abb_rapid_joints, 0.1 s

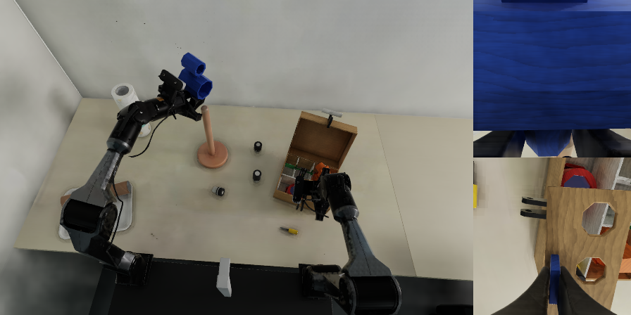R joints 7 72 -49 -6 60 -73, 241 -295 169, 22 -8 -97, 96 -15 23, 7. L joints -11 95 -92 -41 39 48, 463 116 375, 71 -54 -45, -62 -79 -2, 36. Camera -97 -41 1021, 48 2 -88, 6 -100 1
T_ROB_R: MoveAbsJ [7.3,71.9,-48.8,-5.8,59.6,-73.0], vmax, fine, tool0;
T_ROB_R: g_MoveTo 6.7;
T_ROB_L: MoveAbsJ [-11.5,94.8,-91.9,-41.4,38.5,48.3], vmax, fine, tool0;
T_ROB_L: g_MoveTo 35.9;

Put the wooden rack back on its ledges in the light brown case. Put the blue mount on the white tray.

T_ROB_R: MoveAbsJ [14.7,77.5,-53.4,-9.5,59.4,-61.9], vmax, fine, tool0;
T_ROB_R: g_MoveTo 0.0;
T_ROB_L: MoveAbsJ [-7.7,92.8,-91.0,-36.8,40.8,49.3], vmax, fine, tool0;
T_ROB_L: g_MoveTo 0.0;
